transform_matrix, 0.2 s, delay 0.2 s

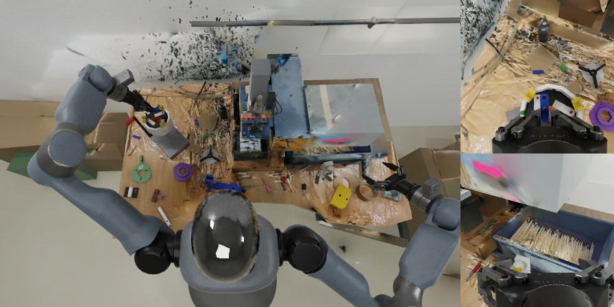R 294 -572 282, 70 40 -60, 49 -87 -2, 103. L 578 334 293, 15 -35 -92, -91 -41 0, 13. Camera -16 -15 1283, 36 1 -93, -1 -100 -1
right matrix: 0.530 0.485 0.695 0.294 0.280 -0.874 0.396 -0.572 0.800 -0.015 -0.600 0.282; gripper: 0.103
left matrix: 0.375 -0.914 0.154 0.578 -0.846 -0.405 -0.348 0.334 0.380 0.000 -0.925 0.293; gripper: 0.013

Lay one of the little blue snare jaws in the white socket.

left matrix: 0.393 -0.905 0.161 0.585 -0.837 -0.425 -0.345 0.333 0.381 0.001 -0.925 0.287; gripper: 0.000
